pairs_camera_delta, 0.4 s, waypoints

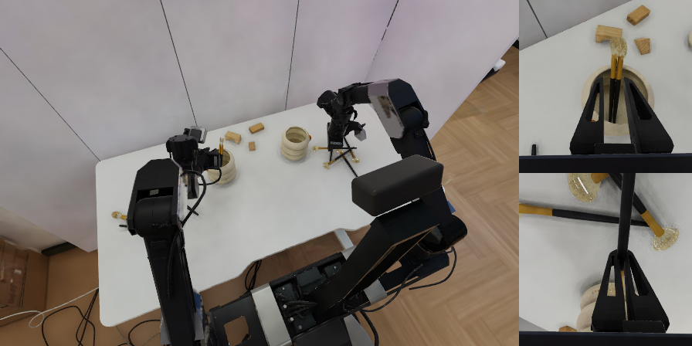R 267 -95 964, -1 55 83, -11 83 -55, 7. L -156 -73 820, 20 -44 88, 98 15 -15, 21. Camera 802, 0 -55 -83

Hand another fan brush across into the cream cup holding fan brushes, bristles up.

R: position x=-1 y=-2 z=-1 rotation rx=+0.1 ry=-0.1 rz=+0.1 grip=-7 | L: position x=+0 y=+2 z=+2 rotation rx=-0.4 ry=+0.6 rz=+0.3 grip=+1
